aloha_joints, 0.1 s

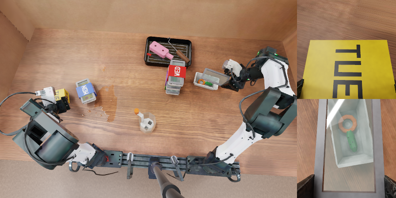R joints -22 117 96 -66 -27 -87, 393 -333 120, 21 41 -89, 90 -43 2, 70. L joints 56 90 31 13 28 26, 262 497 59, 72 24 -65, 32 -95 0, 81. Camera -19 39 858, 37 1 -93, 6 -100 1
[0.975, 1.569, 0.543, 0.220, 0.485, 0.462, 0.85, -0.380, 2.039, 1.668, -1.159, -0.479, -1.523, 0.73]

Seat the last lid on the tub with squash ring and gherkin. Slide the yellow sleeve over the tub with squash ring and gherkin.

[0.975, 1.569, 0.543, 0.220, 0.485, 0.462, 0.42, -0.371, 2.117, 1.788, -1.219, -0.516, -1.652, 0.31]
